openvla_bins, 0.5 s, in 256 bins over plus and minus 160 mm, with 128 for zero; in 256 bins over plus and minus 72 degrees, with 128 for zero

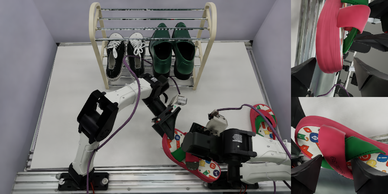R 166 181 789, -16 -4 99, 90 41 16, 56. L 91 150 832, 63 78 -1, 23 -20 -95, 70. Camera 952, -1 -50 -87

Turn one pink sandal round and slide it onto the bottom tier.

128 128 128 128 128 128 44 137 132 133 127 129 131 203
